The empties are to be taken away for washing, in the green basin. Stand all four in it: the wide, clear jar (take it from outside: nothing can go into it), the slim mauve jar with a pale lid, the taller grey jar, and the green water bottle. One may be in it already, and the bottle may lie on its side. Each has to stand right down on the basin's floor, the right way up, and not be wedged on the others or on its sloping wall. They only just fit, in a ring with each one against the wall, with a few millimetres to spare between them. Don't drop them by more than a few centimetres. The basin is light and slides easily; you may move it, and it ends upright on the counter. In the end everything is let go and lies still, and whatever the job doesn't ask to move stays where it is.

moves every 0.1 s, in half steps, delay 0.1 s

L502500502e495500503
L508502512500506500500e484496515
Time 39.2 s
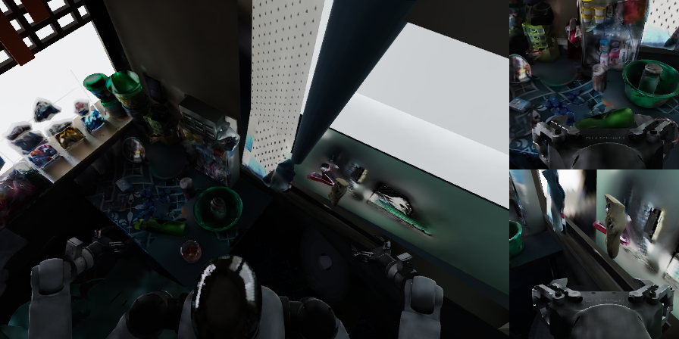C558 R609772344471558576594501535102e601737203 L382774353534561572591499458102e376739213

L517504526498512502500e467492532
L526508540498518502500e450486551
L534512550498522502500e441482565
L543516558495526503500e435478582
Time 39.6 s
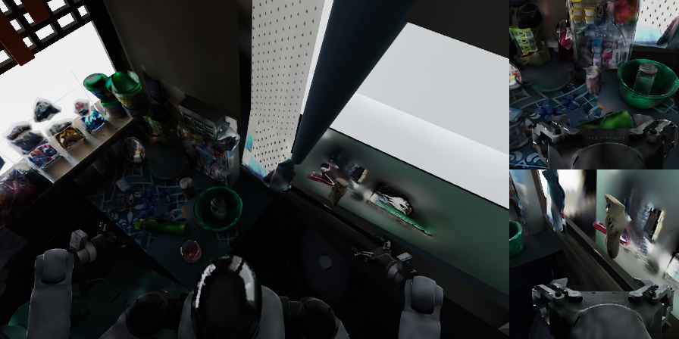C558 R609772344471558576594501535102e601737203 L387775359540561568586500449102e370737220

L552518564495528505500e432474598
L561522568495532505500e434470615
L571528571492534507500e439466630
L580532573492536508500e446464644
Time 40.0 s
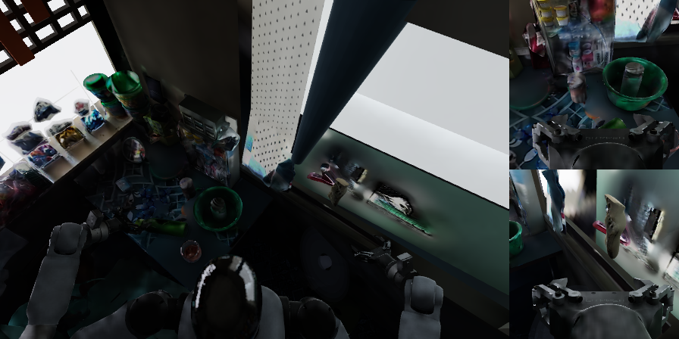C558 R609772344471558576594501535102e601737203 L401779374553566554571501430102e356730245

L589536571492538510500e461462653
L595542564492540510500e475460660
L600542559493540513500e491460662
L603546553493538513500e508460661
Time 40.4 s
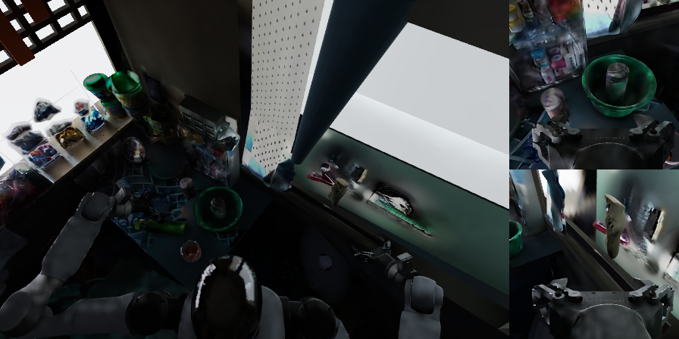C558 R609772344471558576594501535102e601737203 L421787387560573534548501412102e351723276

L609544546493538513500e524464661
L603546537493536515500e539462652
L600542532495534515500e549466642
L595542523497532516500e558470627
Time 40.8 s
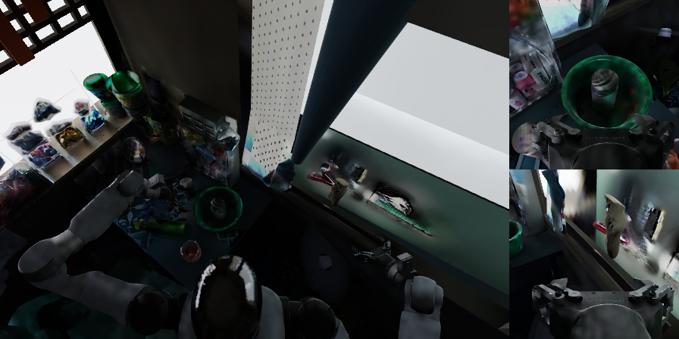C558 R609772344471558576594501535102e601737203 L444796395559579515523501403102e357715306

L586542517497530514500e562474612
L577538513497526514500e563480596
L566532508497522512500e559484578
L553526503500518510500e550486560
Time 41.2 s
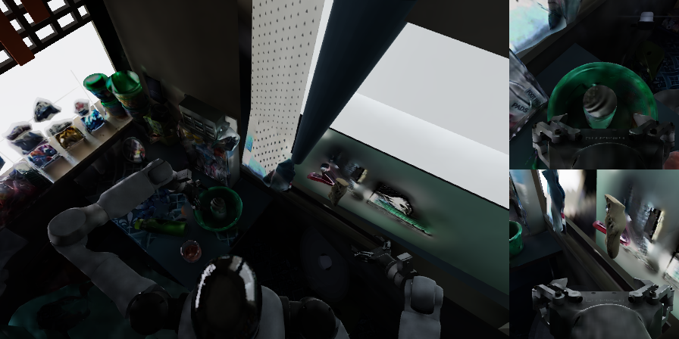C558 R609772344471558576594501535102e601737203 L461803397553585502503501400102e368711326

L536522502501514506500e538490541
L520512504499508504500e524496524
L505504505e510498510
hold
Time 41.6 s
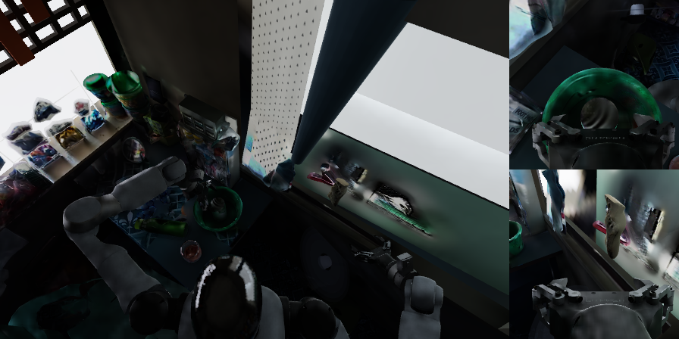C558 R609772344471558576594501535102e601737203 L466805398551586499497500400102e374709333

hold
hold
hold
L502514498500500500485
L502526498500500500485
